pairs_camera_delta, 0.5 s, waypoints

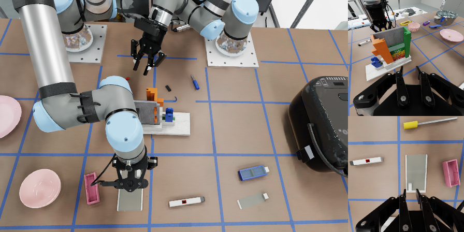R -122 177 749, -7 47 88, -100 0 -7, 32. L -123 -170 830, -39 87 29, -88 -45 17, 41. Camera 823, 7 -47 -88

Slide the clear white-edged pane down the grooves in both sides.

R: position x=-4 y=+25 z=+47 rotation rx=+0.0 ry=+0.1 rz=+0.1 grip=+1 | L: position x=+0 y=+0 z=+0 grip=+1
